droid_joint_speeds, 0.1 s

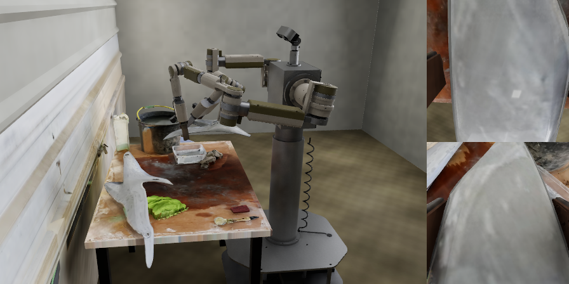R joints 0 94 -96 -121 -119 -52, 472 -101 256, 53 -41 -75, -60 -80 1, 70. L joints -11 91 -58 -107 99 -66, 515 65 251, -15 -2 -99, 9 -100 1, 84. Camera 565 1775 835, -10 -93 -34, -99 11 0

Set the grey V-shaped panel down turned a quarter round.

[0.00, 0.00, 0.00, 0.00, 0.00, 0.00, 0.66, 0.00, -0.01, 0.00, 0.00, 0.03, 0.02, 0.05]
